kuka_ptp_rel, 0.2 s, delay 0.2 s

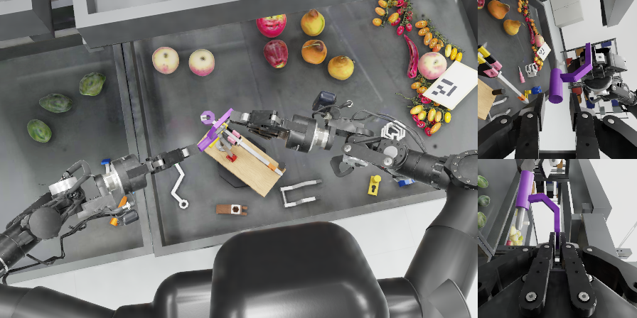R joints 61 -33 -4 84 -26 14 36, 393 9 436, 33 94 2, -2 -1 100, 8. L joints -50 60 -8 -102 -133 18 27, 339 112 403, 35 -90 -26, -19 -34 92, 31. Camera 95 30 1314, 23 -2 -97, -9 -100 0

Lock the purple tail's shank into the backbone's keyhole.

R: GRIP(0.0)
L: PTP_REL {A1 1.61, A2 -2.09, A3 -2.64, A4 0.70, A5 0.39, A6 0.36, A7 -1.93}
L: GRIP(30.5)
